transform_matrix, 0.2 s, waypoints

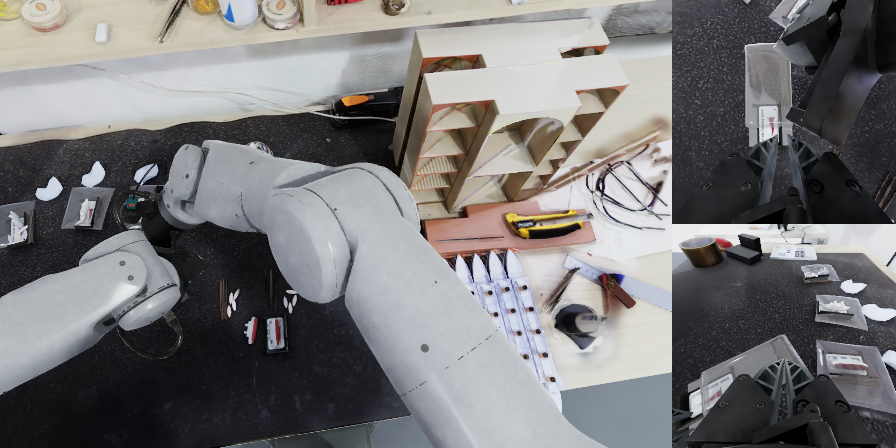R 451 252 35, 1 68 -74, 100 -1 1, 0. L 352 195 28, 24 13 -96, 48 -88 0, 11. Camera 97 -43 769, 42 -6 -90, -15 -99 0
right matrix: 0.000 1.000 0.010 0.451 0.738 -0.007 0.675 0.252 0.675 0.007 -0.738 0.035; gripper: 0.000
left matrix: 0.844 0.481 0.237 0.352 0.463 -0.876 0.133 0.195 0.271 -0.003 -0.962 0.028; gripper: 0.011

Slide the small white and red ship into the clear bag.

right matrix: 0.003 1.000 0.004 0.448 0.743 -0.005 0.669 0.251 0.669 0.001 -0.743 0.031
left matrix: 0.908 0.344 0.237 0.332 0.333 -0.939 0.089 0.170 0.254 -0.002 -0.967 0.040; gripper: 0.022
